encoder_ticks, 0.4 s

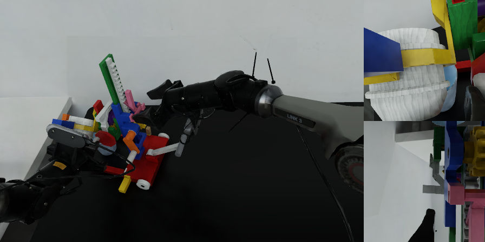R joints 33 123 -98 78 36 85, 425 127 254, 28 88 -39, -95 30 0, 78. L joints 6 94 -25 20 -40 3, 383 281 163, 88 -15 -45, -27 -94 -22, 12. Camera 20 25 635, 68 3 -73, -1 -100 -4
2423,3452,933,2933,2462,3015,78,2114,3120,1768,2279,1593,2083,12

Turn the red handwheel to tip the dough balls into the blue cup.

2435,3489,887,2917,2458,3040,78,2114,3120,1768,2279,1593,2083,7
